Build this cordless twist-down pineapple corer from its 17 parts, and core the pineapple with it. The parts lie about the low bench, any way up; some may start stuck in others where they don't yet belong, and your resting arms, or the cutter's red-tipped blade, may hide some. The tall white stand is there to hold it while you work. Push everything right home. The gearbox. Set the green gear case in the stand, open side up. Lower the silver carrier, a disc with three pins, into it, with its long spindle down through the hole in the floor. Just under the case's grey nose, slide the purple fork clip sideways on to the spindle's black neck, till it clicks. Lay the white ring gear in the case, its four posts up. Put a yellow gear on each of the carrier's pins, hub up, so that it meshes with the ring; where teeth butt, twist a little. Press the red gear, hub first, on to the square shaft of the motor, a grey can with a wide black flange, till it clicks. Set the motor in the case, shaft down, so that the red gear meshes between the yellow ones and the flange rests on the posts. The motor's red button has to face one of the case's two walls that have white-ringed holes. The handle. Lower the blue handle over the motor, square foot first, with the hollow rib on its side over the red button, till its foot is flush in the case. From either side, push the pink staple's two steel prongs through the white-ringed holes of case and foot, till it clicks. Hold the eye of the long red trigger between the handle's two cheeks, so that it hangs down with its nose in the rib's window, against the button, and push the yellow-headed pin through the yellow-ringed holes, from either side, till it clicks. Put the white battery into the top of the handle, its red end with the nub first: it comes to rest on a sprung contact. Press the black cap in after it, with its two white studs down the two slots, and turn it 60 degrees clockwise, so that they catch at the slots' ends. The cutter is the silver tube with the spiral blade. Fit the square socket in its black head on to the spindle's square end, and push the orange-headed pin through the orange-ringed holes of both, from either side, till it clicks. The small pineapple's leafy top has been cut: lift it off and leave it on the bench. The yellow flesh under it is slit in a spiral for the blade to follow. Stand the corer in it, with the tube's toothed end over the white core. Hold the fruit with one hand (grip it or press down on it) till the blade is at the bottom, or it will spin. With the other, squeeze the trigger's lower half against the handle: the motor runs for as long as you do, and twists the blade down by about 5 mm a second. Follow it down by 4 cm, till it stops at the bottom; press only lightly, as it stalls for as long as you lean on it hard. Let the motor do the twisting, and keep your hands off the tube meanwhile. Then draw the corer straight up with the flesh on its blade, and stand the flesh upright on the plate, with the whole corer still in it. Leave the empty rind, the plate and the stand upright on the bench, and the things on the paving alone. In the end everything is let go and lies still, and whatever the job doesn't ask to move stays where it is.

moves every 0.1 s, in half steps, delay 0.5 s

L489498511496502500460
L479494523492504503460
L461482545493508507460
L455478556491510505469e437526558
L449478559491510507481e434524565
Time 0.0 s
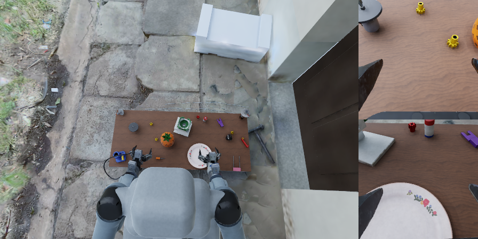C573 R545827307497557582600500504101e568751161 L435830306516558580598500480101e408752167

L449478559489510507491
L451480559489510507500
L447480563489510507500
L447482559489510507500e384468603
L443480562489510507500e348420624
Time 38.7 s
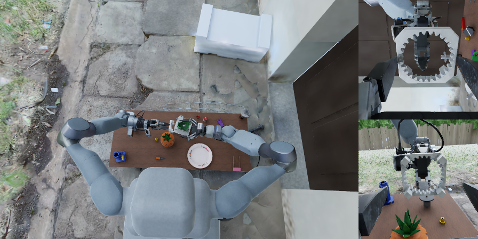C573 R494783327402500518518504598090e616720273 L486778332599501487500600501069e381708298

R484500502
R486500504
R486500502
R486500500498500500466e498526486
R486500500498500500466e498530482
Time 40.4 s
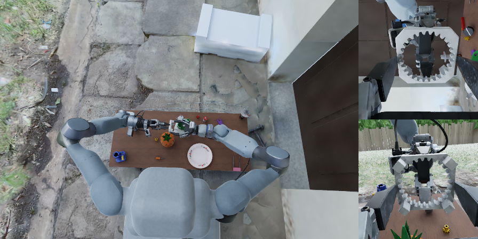C573 R483783329402500517517506598070e614732270 L486778332599501487499600501070e381708298

hold
L498500500
L496500500
L478500503
L462502505
L457506507
L465504506
L472502505
L478502505
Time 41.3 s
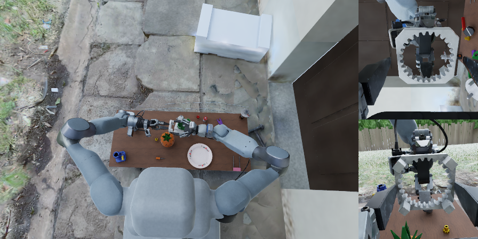C573 R483783329402500518517506598070e614732270 L485778332599500486500600501085e380708297

L482502504e486506488
L482502504e486506486
L483500506
L482500504
L486502504
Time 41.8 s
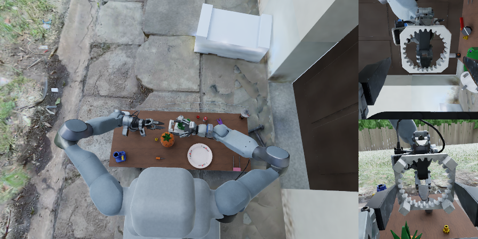C573 R483783329402500518517506598070e614732270 L478778333599500486500600501085e378708296

L490502501
L494502501
L496502500
hold
hold
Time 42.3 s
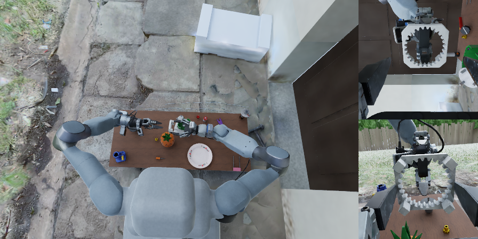C573 R483783329402500518517506598070e614732270 L474778334599500487500600501085e377709294

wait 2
R508504501500500496490 L505504495494498503481
R516508502499502490490 L515506494491498505481
R539516503495504478490 L534506486481496510486
R553524503492506471490e535466457 L548506484471492514500
R561522504494508468490e534464453 L553506475468492514500
R559518505494508468490 L553508473468492516500
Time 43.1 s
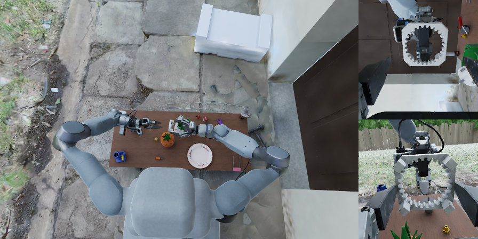C573 R483783329401501517517506598070e615731268 L474779334599501487499600500081e376708293

R559520503494506468490 L553506475470494516500e523458523
R559520505494506467490 L557506473469494514500e534454532
R561522504494506467490 L555510473468494516500
R559518505494506468490 L551512471468494518500
R559522505494508467490 L553510473468494516500
